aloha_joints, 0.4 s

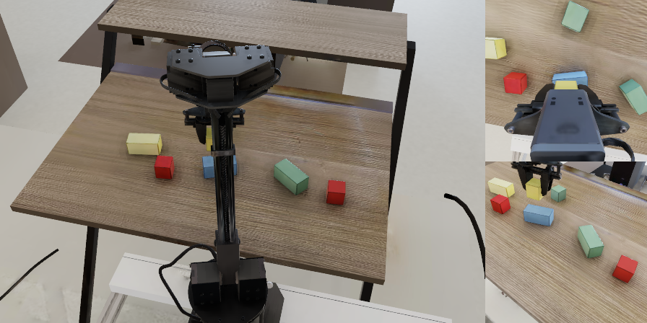R joints 18 9 20 1 59 3, 293 99 78, 1 2 -100, 25 -97 -1, 29. Camera -321 -91 646, 69 16 -70, 22 -97 0
[0.321, 0.157, 0.351, 0.023, 1.036, 0.055, 0.57]

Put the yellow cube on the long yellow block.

[0.472, 0.251, 0.207, 0.010, 1.083, 0.218, 0.36]
